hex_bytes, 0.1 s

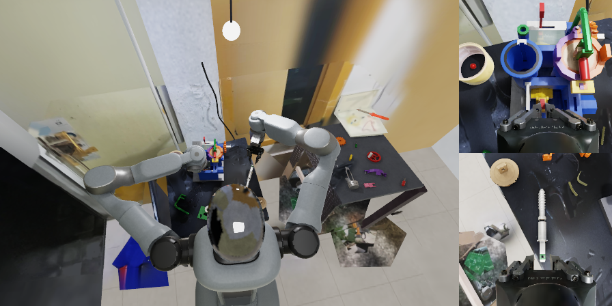R 108 1178 691, -6 98 -21, -96 0 29, 27. L -159 1128 632, 2 93 36, 100 -3 2, 8. Camera 1247, -2 84 54, 100 2 0

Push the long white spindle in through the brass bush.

800800800800800800BFD7F97FF80F800800800FFF
